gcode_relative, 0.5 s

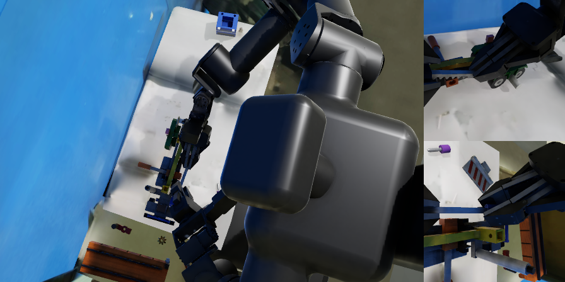R 234 -19 69, -3 79 -61, 100 3 0, 8. L 228 64 100, 47 -54 -70, -71 24 -66, 23. Camera 124 99 1150, 6 -18 -98, -95 -32 0

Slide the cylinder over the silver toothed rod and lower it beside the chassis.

T1 G91 G1 X-0.1 Y0.5 Z0.1 A0.0 B0.0 C0.0 S21.1
T2 G91 G1 X0.2 Y0.0 Z-0.4 A0.0 B0.0 C0.0 S0.0
